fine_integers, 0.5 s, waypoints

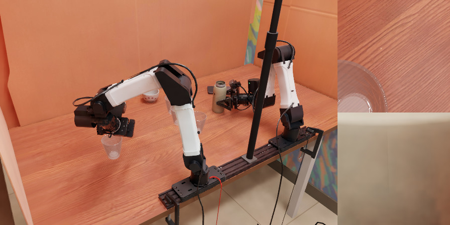R 375 -172 72, 74 65 -16, 66 -75 -2, 91. L 290 419 144, 52 -45 -73, -65 -76 2, 91. Camera -588 741 782, 73 -45 -52, -53 -85 0
37540,-17226,7177,-19613,-7183,-16602,9061,29048,41902,14440,25302,-9198,9973,9084

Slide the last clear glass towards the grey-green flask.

37557,-17227,7191,-19609,-7186,-16608,9120,28822,47365,12887,25423,-9512,9769,9074
